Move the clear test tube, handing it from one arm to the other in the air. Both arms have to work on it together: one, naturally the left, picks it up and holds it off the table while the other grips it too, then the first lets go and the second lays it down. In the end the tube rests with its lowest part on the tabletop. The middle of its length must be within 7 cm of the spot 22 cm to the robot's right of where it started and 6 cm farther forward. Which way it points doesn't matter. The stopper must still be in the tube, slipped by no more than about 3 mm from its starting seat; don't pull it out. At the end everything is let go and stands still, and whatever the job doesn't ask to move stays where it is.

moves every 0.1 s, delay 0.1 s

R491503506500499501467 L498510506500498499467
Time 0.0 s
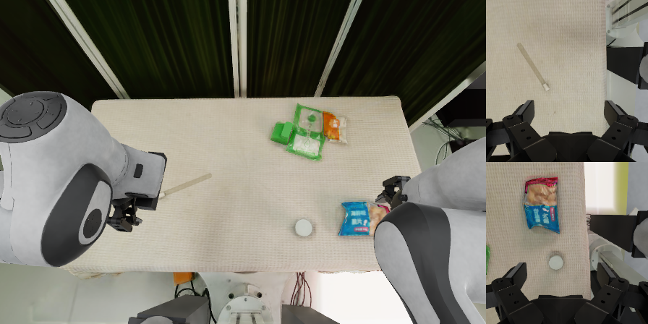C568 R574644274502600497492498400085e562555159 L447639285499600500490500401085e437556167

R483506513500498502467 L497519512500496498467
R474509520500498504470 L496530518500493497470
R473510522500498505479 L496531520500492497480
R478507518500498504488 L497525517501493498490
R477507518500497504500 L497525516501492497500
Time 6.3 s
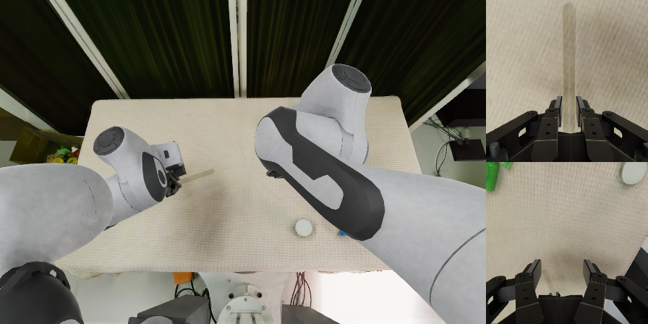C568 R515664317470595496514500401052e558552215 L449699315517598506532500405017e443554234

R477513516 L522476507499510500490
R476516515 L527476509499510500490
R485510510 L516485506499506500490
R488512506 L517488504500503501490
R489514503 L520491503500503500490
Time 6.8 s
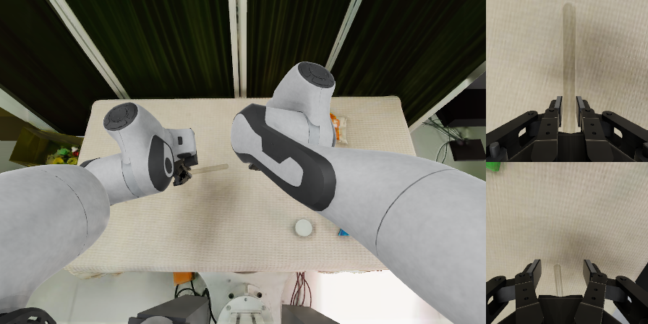C568 R505670323470595495514500401052e555556225 L458688318518598503518500402017e443552227

R485519504 L527488506500503500490
R487516504 L521490506499502500490
R494506503 L508496503
R497505501 L508498502
R496507500 L510498502
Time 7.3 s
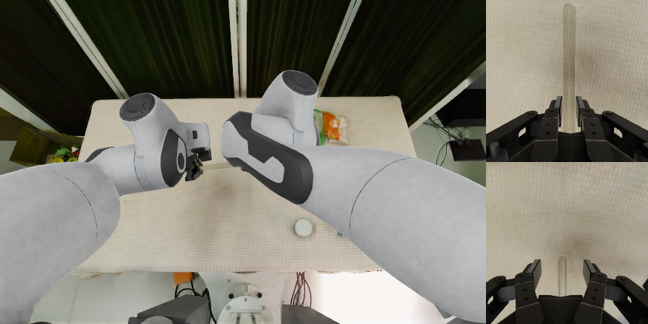C568 R500677325470595495514500401052e552559230 L468684320518598502514500401017e445552227

R496509500 L512497502
R496507500 L509498502
R498504500 L506499502
R498505500 L506499502
R497506500 L507499502
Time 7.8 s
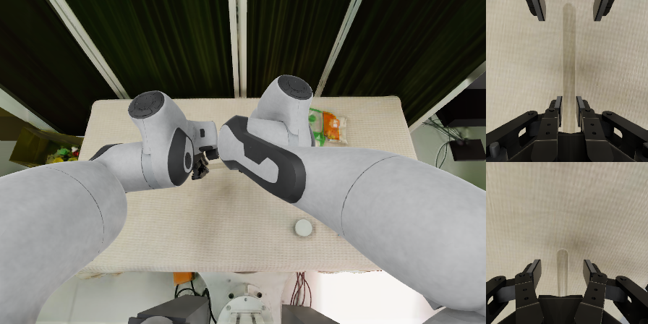C568 R498681325470595495514500401052e551560232 L472683321518598502514500401017e445552227

R497506500 L507499501
R498502500 L504499501
hold
hold
hold
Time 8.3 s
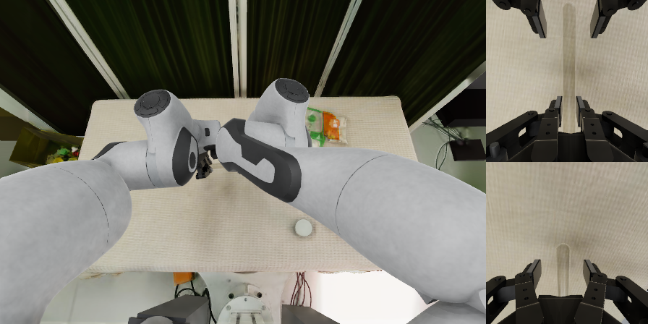C568 R497682325470595496514500401052e551561233 L475682321518598502514500401017e446552227

hold
hold
hold
hold
hold
R501500499500500500460
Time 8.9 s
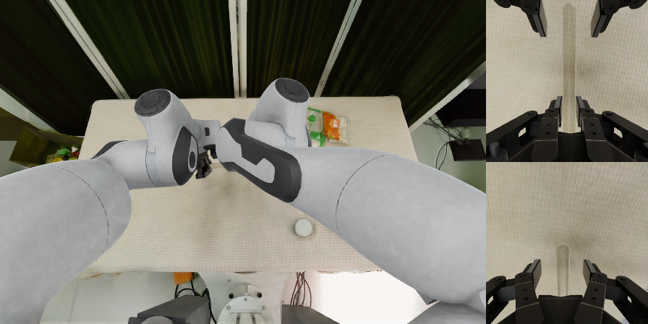C568 R497682325470595496514500401052e551561233 L475682321518598502514499401017e446552227

R501501499500500500460
R501500500500500500460
R500500500500500500460
R500500501500500500469
R500500500500500500478
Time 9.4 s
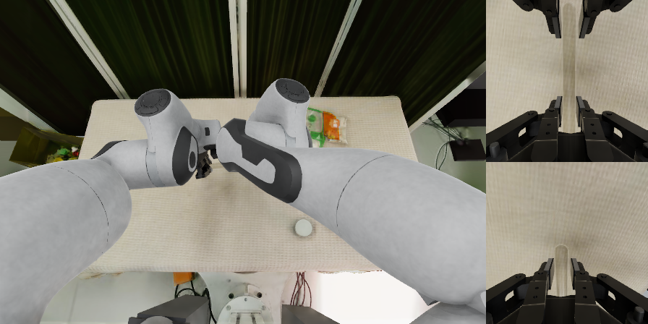C568 R498682324470595496514500401022e551560233 L475682321518598502514499401017e446552227

R500500500500500500484
R500500500500500500484
R500500500500500500484
hold
L500500501500500500540
L500500501500500500540
L500499501500500500540
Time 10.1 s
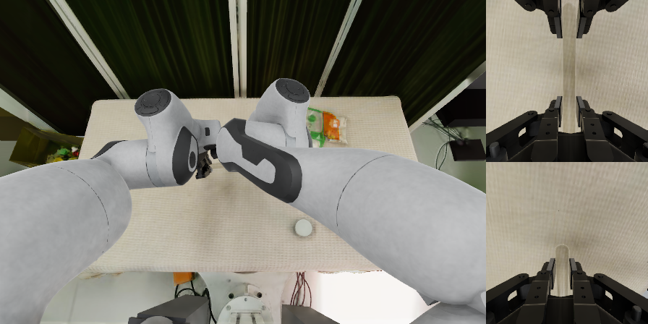C568 R498682324470595496514500401016e551560233 L475682321518598502514499401017e446552227

L500498499500501500540
R510506502 L497491498500501500540
R520511504 L495483498500500500539
R530518507 L491477497500500500530
R530521508 L489478496499500500521
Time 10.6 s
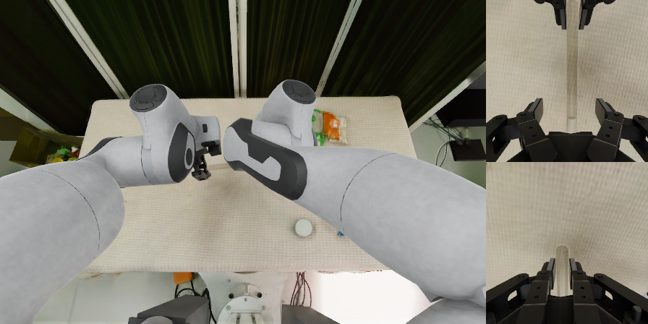C568 R503685325471595495514499401016e552561234 L473677322518598503514500401069e445551224

R523519506 L490483496499501500511
R521521505 L487484496
R521523505 L484483496
R524527506 L480482495
R514517505 L487490496
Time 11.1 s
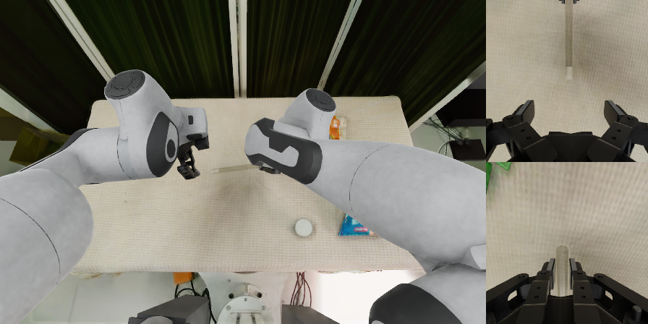C568 R516696328470595495514499401016e554564240 L466668321518598502514500401085e442549217

R507515504 L491495496
R503515503 L491497497
R507522503 L488494497
R507520504 L489494497
R503510504 L494497497
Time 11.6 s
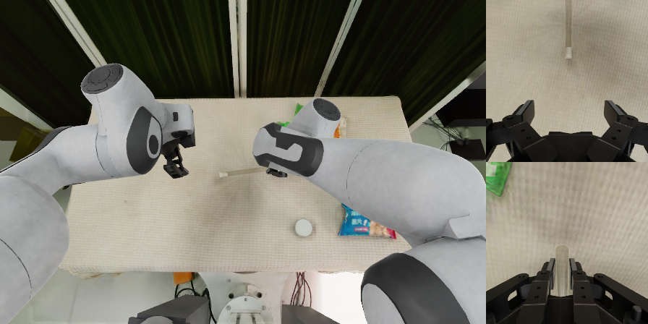C568 R521705328471595495514499401016e555568245 L461665320518598502514500401085e441549213

R500507502 L494499497
R500509501 L494498497
R500510501 L494497497
R500509502 L495498497
R500507503 L495499497
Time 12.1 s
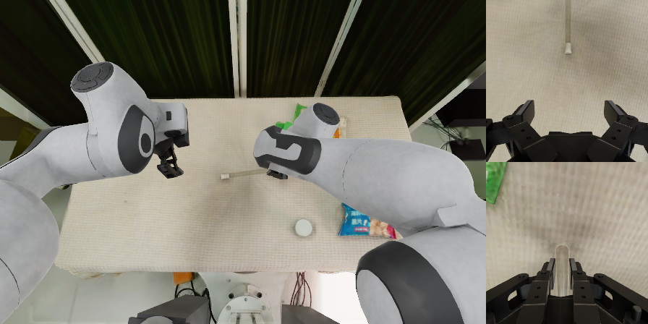C568 R522710329471595495514499401016e556571248 L458663320518598502514500401085e440549212

R500508502 L495499497
R500506502 L497499497
R499503502 L499499498
R499500502 L499500498
L499500498
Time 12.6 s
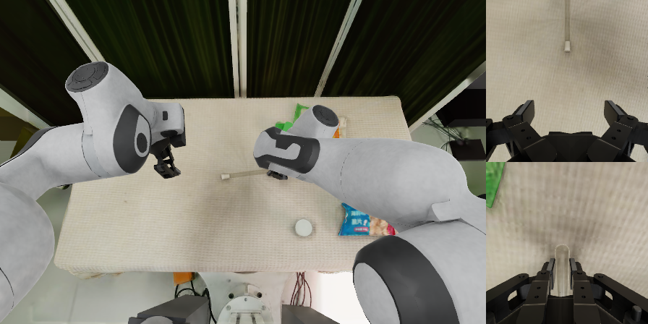C568 R522712329470595495514499401016e556572249 L456663319518598502514500401085e440548211

L500500498
L500500498
L500500498
L500500498
L500500498
hold
R500500500500500501540
R500500500500500501540
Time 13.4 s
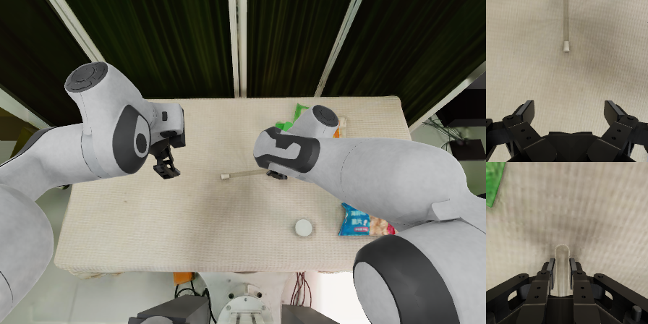C568 R522712329470595496514500401017e556572249 L456663319518598502513499401085e440548211

R500499500500500500540
R500498500500500500540
R500485500500500500540
R502473499500500500540
R504456498499500499534
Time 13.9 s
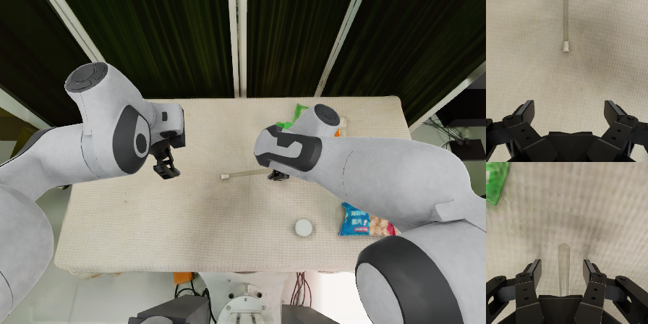C568 R522709330469595496514501401055e556571248 L456663319518598502513499401085e440548211

R506449497499500499525
R509449498499500499516
R511452498499500500508
R512465498
R510473499
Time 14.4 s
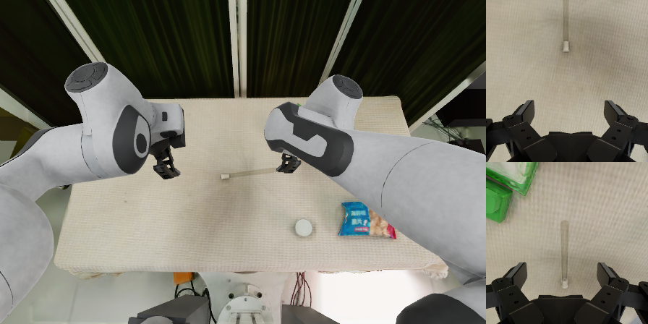C568 R525685330469595496514500401085e559561235 L456663319518598502513499401085e440548211

R505488499
R502496498
R501501498
hold
hold
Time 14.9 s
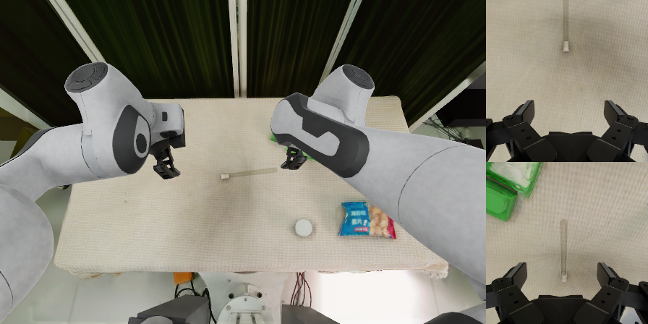C568 R527680330469595496514500401085e560559232 L456663319518598502513499401085e440548211

hold
hold
hold
hold
hold
hold
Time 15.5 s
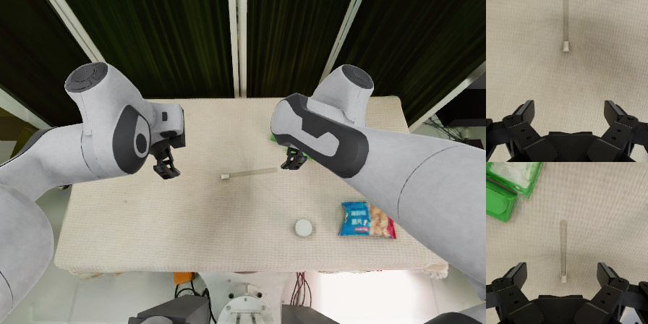C568 R527680330469595495514500401085e559559232 L456663319518598502513499401085e440548211

hold
hold
hold
hold
hold
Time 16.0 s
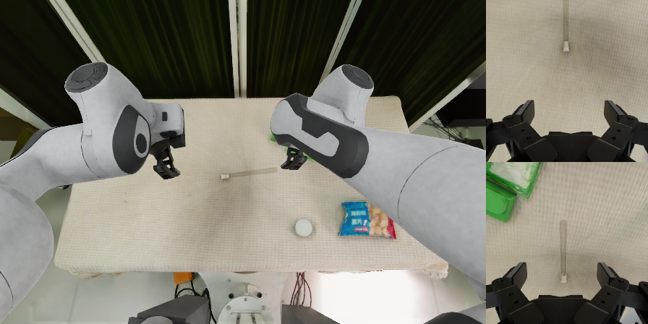C568 R527680330469595495514500401085e559559232 L456663319518598502513499401085e440548211

done
